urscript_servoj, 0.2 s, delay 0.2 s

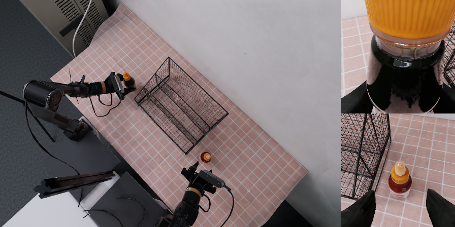R joints 9 55 -31 1 24 -2, 272 -235 191, 69 16 -71, 22 -98 0, 56. L joints 22 95 -18 56 -52 -21, 328 282 91, 80 -33 -50, -38 -92 0, 55. Camera 195 -129 1066, 16 16 -97, 70 -71 0
servoj([0.1639, 0.9601, -0.5487, 0.0227, 0.4164, -0.0434]) # right
rq_move(113) # right
servoj([0.3845, 1.6547, -0.3165, 0.9851, -0.8989, -0.3698]) # left
rq_move(115) # left

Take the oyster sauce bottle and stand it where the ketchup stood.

servoj([0.1608, 0.9601, -0.5474, 0.0227, 0.4064, -0.0507]) # right
rq_move(111) # right
servoj([0.4130, 1.8334, -0.3399, 0.9710, -1.0193, -0.2277]) # left
rq_move(150) # left
